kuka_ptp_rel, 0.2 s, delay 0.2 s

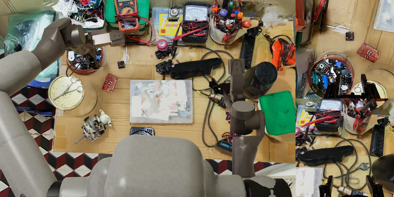R joints -22 8 4 -118 5 55 3, 384 -263 155, 64 3 -76, 2 -100 -3, 70. L joints -84 32 125 -69 -48 26 -39, 483 195 122, 4 -19 -98, -99 -17 0, 44. Camera 33 11 1409, 23 0 -97, -1 -100 0

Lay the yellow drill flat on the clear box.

R: PTP_REL {A1 -1.69, A2 -1.28, A3 1.77, A4 -1.97, A5 0.58, A6 4.91, A7 -0.70}
L: PTP_REL {A1 -0.93, A2 5.49, A3 -2.05, A4 -3.04, A5 3.62, A6 -1.20, A7 -2.53}
L: GRIP(44.4)
